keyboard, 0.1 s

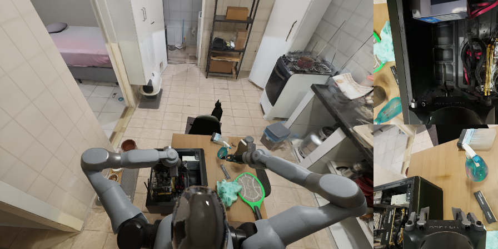R 282 978 570, -47 78 41, 86 51 2, 49. L 16 1036 503, 34 92 16, -94 35 -2, 4. Camera 1241, 1 74 67, 100 -2 0

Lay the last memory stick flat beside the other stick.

R> a5 s2 j1 L> d6 r2 l1 x4
